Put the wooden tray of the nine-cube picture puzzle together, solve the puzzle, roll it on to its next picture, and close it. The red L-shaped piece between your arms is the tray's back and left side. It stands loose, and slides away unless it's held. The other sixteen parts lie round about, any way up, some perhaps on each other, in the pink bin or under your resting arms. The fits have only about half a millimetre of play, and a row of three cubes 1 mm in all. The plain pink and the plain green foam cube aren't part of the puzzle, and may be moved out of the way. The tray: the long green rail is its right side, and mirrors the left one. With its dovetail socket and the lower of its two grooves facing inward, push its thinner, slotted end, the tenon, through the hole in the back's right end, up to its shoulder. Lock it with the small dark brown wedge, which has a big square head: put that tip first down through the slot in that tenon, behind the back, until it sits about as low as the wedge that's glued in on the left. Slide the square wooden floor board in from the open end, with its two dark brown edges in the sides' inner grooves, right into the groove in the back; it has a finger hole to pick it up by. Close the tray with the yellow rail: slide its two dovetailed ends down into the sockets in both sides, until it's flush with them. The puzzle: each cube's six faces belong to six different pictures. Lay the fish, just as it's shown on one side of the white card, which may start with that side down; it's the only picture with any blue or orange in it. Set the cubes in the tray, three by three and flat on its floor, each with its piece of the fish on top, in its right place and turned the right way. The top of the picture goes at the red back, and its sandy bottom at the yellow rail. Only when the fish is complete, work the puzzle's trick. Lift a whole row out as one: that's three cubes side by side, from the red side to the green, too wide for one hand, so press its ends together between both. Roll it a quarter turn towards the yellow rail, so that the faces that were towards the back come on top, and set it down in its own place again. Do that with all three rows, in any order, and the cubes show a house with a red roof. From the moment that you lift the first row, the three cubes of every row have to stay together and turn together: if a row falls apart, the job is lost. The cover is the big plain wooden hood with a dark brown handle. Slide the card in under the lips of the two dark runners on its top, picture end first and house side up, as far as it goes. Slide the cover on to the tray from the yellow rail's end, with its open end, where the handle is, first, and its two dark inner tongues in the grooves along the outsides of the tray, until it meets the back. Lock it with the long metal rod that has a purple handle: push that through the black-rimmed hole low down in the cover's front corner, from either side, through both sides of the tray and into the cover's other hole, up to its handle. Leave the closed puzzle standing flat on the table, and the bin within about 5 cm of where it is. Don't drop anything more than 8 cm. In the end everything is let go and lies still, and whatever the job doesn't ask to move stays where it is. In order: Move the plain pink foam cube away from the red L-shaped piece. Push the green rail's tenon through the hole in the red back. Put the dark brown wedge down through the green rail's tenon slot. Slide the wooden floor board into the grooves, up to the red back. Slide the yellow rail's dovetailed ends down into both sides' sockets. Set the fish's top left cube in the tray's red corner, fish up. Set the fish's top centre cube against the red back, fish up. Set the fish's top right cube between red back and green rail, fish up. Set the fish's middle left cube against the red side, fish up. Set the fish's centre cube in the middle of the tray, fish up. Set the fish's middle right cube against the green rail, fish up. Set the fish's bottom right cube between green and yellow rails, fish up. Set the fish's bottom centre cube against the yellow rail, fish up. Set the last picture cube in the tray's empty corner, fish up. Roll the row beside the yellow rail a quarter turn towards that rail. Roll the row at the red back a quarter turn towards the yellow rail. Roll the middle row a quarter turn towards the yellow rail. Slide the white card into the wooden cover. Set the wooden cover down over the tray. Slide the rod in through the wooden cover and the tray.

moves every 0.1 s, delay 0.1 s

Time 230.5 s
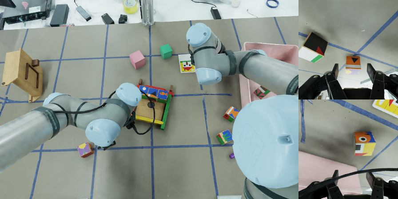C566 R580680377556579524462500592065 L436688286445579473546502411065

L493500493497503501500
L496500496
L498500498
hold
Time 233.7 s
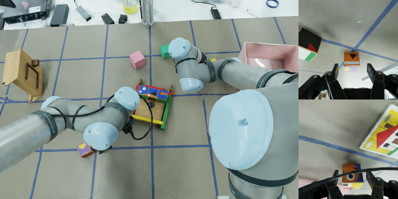C566 R565696378556579526458500591065 L434688284444578473544500410065

R501501500500500500460
R500501500500500500460
R500500499
R500500499500500500460
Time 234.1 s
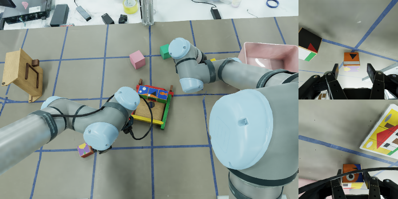C566 R565696379556579526458499591045 L434688284444578473544500410065

R500500499500500500460
R500500499500500500460
R500500499500500500460
hold
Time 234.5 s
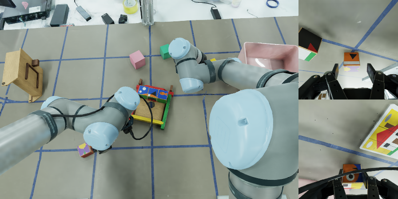C566 R565696379555579526458499591045 L434688284444578473544500410065

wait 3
R500490499
R500481499
R497461497
R494443497
R484429492
R474421487
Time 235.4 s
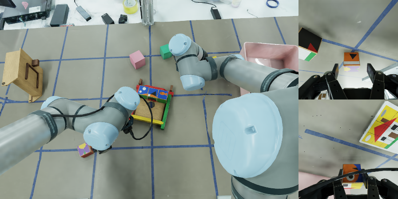C566 R565687378556579526458500591045 L434688284444578473544500410065

R477437488
R482455490
R490473494
R495485497
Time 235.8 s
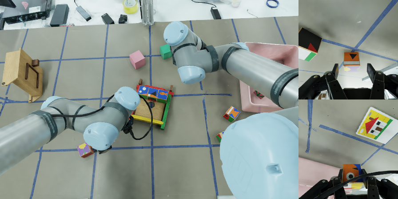C566 R559673375555579526458500591045 L434688284444578473544500410065

R498492499
R500497500
hold
R501501501
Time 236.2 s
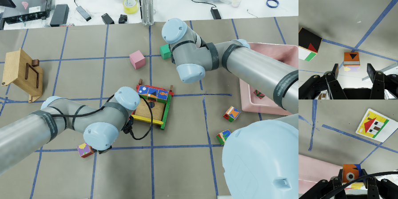C566 R559671374555579526458500591045 L434688284444578473544500410065

R501502501
R501502501
R501503501
R501503500
R501503500
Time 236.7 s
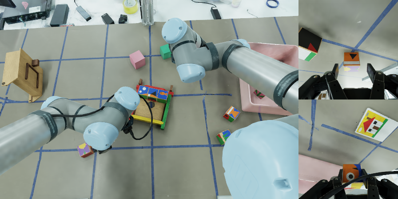C566 R559670375555579526458499591045 L434688284444578473544500410065

R501503500
R500502500
R500502499
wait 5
R497502499498499501490
R489503498494497503490
R477504495487493508490
R463502490480489513490
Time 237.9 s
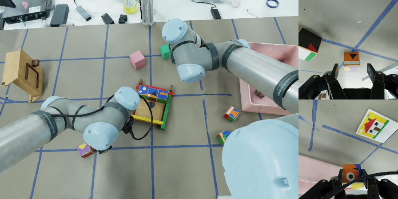C566 R558672374554580525457501590045 L434688284444578473544500410065

R449499483474485518490
R437492474469482522490
R429482465467481526490
R425473457466481528490
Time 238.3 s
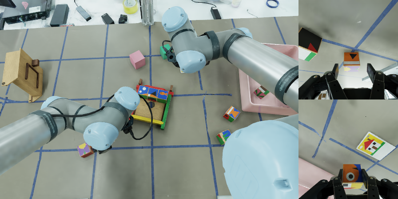C566 R543672369536593508443515581045 L434688284444578473544500410065

R426465452467483529490
R431460451470485528490
R440460456475488525490
R454465465482491519490
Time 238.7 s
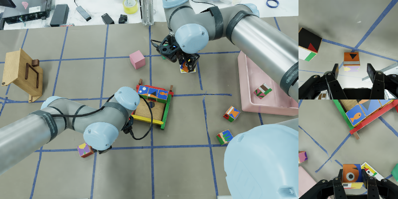C566 R528665359516598488430520569045 L434688284444578473544500410065

R470475477489494513490
R482483486494497508490
R490490493497498504490
R495493497
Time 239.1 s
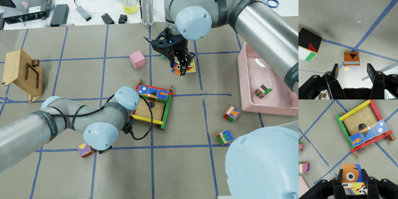C566 R521660353507598479425519564045 L434688284444578473544500410065

R497495499
R498496500
R499497501
R499497501
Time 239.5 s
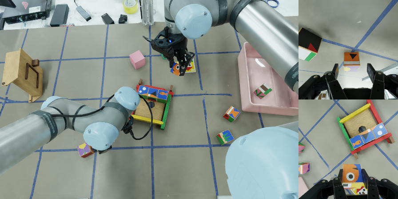C566 R521659353506597478425519563045 L434688284444578473544500410065

R499498501
hold
hold
hold
